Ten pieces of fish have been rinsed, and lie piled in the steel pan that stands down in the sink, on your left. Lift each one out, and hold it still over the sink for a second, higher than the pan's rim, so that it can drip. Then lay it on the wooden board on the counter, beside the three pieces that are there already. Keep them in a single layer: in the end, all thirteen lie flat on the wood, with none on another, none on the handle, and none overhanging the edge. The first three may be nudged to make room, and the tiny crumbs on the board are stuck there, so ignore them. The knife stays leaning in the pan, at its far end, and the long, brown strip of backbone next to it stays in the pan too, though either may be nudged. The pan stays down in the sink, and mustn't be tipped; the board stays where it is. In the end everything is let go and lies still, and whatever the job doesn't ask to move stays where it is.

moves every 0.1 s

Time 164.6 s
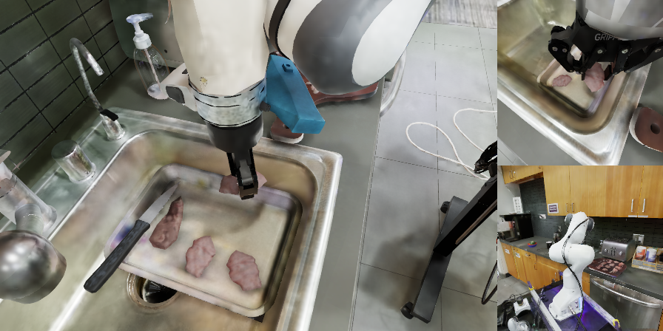C551 R491605329501600502520502402048e591492372

R480437525497517500490
R486456514497512500490
R492472505497507500490
R497485497497503500490
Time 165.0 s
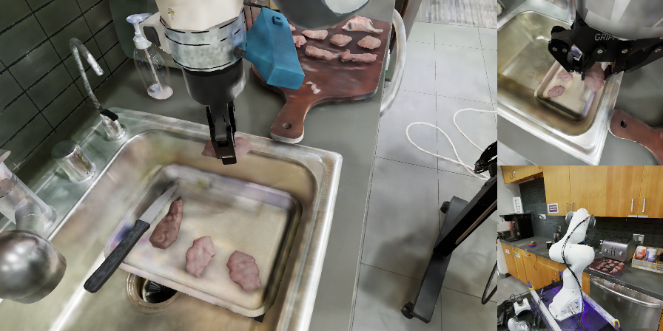C551 R487594335501600502509502400048e592488374

R500491494497501500490
R500492494497501501490
R499492494497501501490
R499492495497500501490
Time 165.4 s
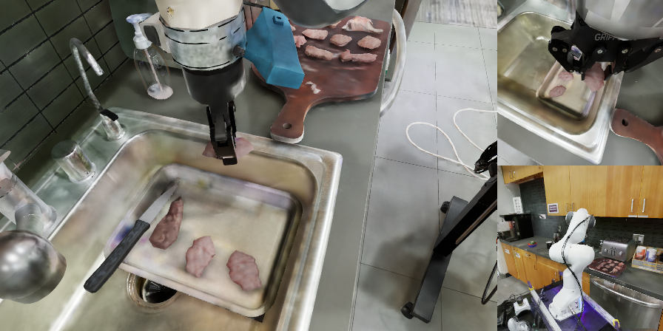C551 R487594334502600500507500400048e592488374

R498492497
R498494498
R499497500
hold
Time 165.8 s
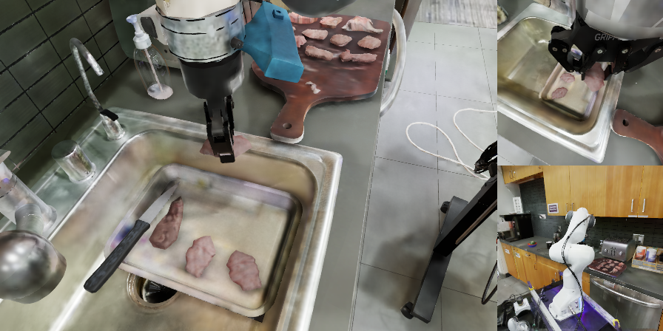C551 R487591333501600499507499400048e592487374

R500502501
R501503501
R501502501
R501502501
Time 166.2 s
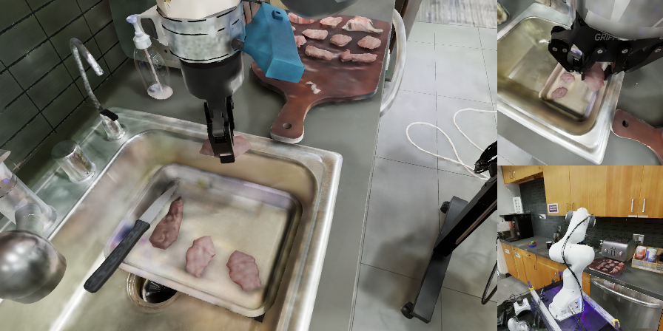C551 R487592334501600499508499400048e592487374

hold
hold
hold
hold
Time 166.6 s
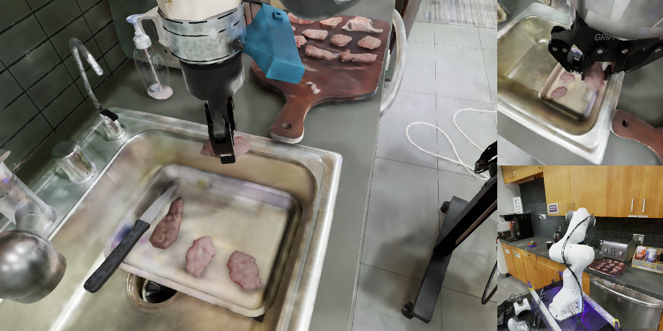C551 R487592334501600499508499400048e592487374

hold
hold
hold
hold
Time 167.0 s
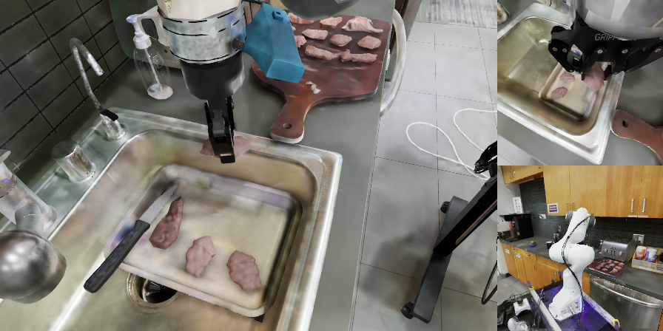C551 R487592334501600499508499400048e593487374

hold
hold
hold
hold
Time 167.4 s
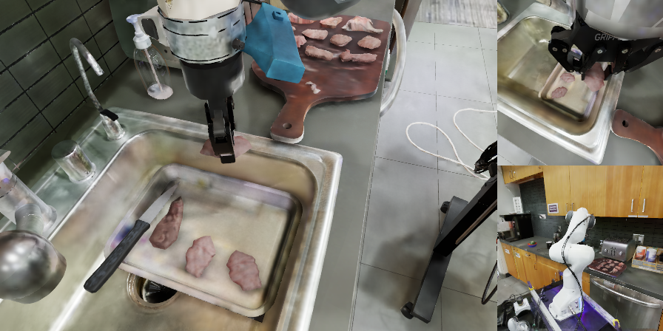C551 R487592334501600499508499400048e593487375

R508498512500502500490
R516497525500503500490
R519496529500504500490
R524494536500504500490
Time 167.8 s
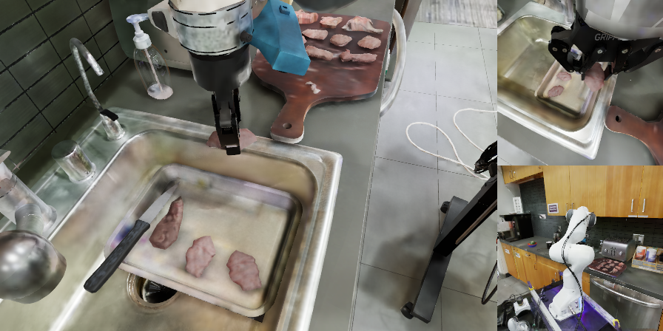C551 R489592339500600499506499400048e595483377

R527493539500505500490
R530493540499505500490
R532493541499505500490
R533493541499504500490
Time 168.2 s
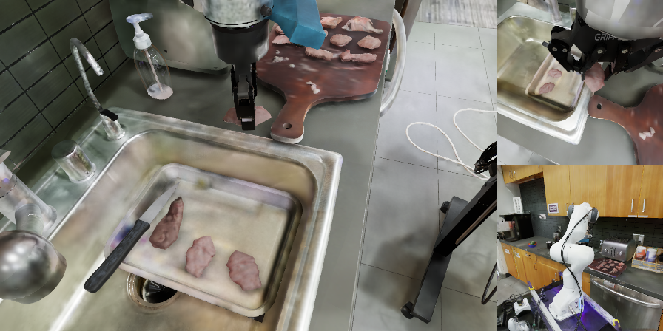C551 R496591352501600499500499400048e600475382

R532493540499504500490
R532492539499504500490
R532492539499504500490
R531492538499504501490
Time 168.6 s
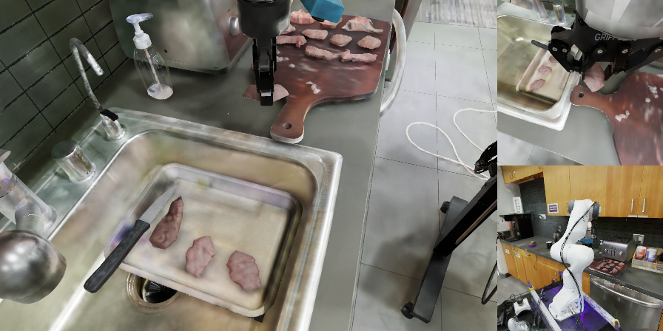C551 R504589365501600499495499400048e606468386

R530492538500503501490
R530492538500503501490
R529492537500503501490
R528493536499503501490
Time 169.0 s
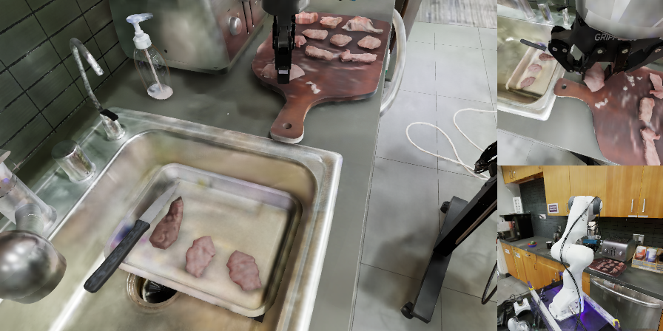C551 R512588377501600500490500401048e613462390

R528494537499503501490
R526495536499503501490
R523504532499503501490
R519511526499503501490
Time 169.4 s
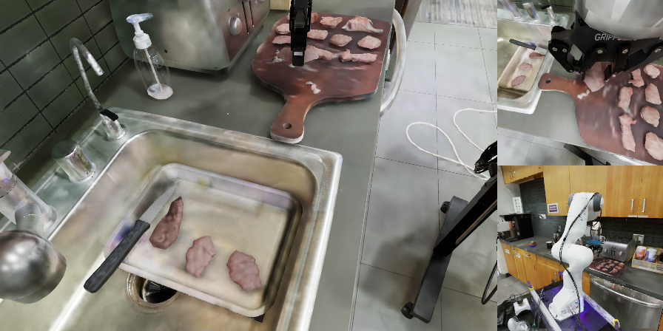C551 R520588389501600499485499401048e619459392

R515516520
R508513510
R503513504
R499513500
